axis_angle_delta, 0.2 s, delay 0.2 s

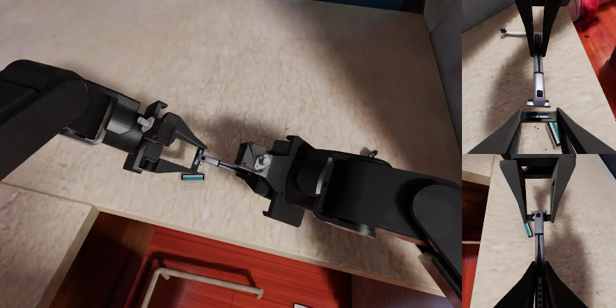R 577 -7 90, 43 72 -55, 89 -24 38, 11. L 603 74 77, 4 -80 -60, -90 23 -37, 38. Camera 362 -8 456, 56 6 -83, 10 -100 -1

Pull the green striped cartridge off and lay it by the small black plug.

right position: 0.1 -0.2 -0.2; rotation: 0.10 0.30 -0.95 2.8; gripper: 0.0
left position: -0.3 4.9 1.5; rotation: 0.03 0.37 0.93 8.4; gripper: 2.4
